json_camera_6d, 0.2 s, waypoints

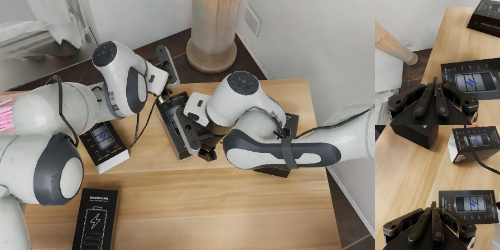R 21 73 1318, -30 46 84, -38 -86 34, 0. L -59 -100 1412, 39 20 90, 32 88 -34, 0. Camera 1274, 0 -46 -89
{"right": {"position": [0.021, 0.073, 1.318], "rotation": [-0.876, 0.216, -0.431, -0.380, -0.860, 0.340], "gripper": 0.000}, "left": {"position": [-0.059, -0.100, 1.412], "rotation": [0.861, -0.423, -0.283, 0.322, 0.883, -0.342], "gripper": 0.000}}

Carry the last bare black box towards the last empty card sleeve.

{"right": {"position": [0.039, 0.081, 1.274], "rotation": [-0.894, 0.219, -0.391, -0.368, -0.858, 0.358], "gripper": 0.000}, "left": {"position": [-0.071, -0.125, 1.388], "rotation": [0.862, -0.424, -0.276, 0.322, 0.881, -0.348], "gripper": 0.040}}
